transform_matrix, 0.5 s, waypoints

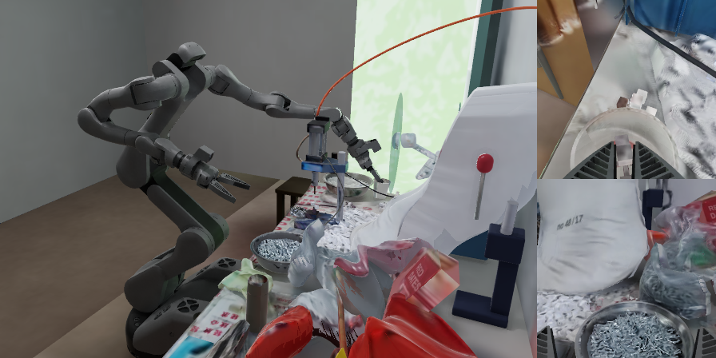R 338 -257 238, 93 0 -37, 0 -100 -1, 119. L 745 477 72, 57 15 -81, 26 -96 0, 14. Camera 989 -1727 877, -33 88 -34, 94 35 0
right matrix: 0.374 0.001 0.927 0.338 -0.004 -1.000 0.003 -0.257 0.927 -0.005 -0.374 0.238; gripper: 0.119
left matrix: 0.780 0.262 0.569 0.745 0.213 -0.965 0.153 0.477 0.589 0.002 -0.808 0.072; gripper: 0.014

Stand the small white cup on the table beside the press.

left matrix: 0.761 0.270 0.589 0.745 0.214 -0.963 0.165 0.476 0.612 0.000 -0.791 0.080; gripper: 0.021
